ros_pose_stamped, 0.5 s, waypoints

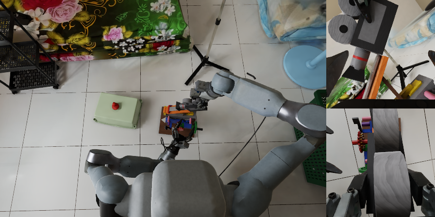R 461 -131 410, 3 23 -97, 99 -12 0, 48. L 373 -95 345, 83 -50 23, -27 -73 -63, 101. Camera 59 51 1515, 32 0 -95, 0 -100 0
right_pose: {position: {x: 0.4609, y: -0.1308, z: 0.4104}, orientation: {x: -0.742, y: -0.660, z: -0.089, w: 0.079}}
right_gripper: {position: 0.0480}
left_pose: {position: {x: 0.3728, y: -0.0945, z: 0.3453}, orientation: {x: -0.505, y: 0.362, z: -0.781, w: 0.062}}
left_gripper: {position: 0.1006}

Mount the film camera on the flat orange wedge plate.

right_pose: {position: {x: 0.4615, y: -0.1256, z: 0.4052}, orientation: {x: -0.740, y: -0.663, z: -0.087, w: 0.074}}
right_gripper: {position: 0.0345}
left_pose: {position: {x: 0.3728, y: -0.0944, z: 0.3454}, orientation: {x: -0.505, y: 0.362, z: -0.781, w: 0.061}}
left_gripper: {position: 0.1009}
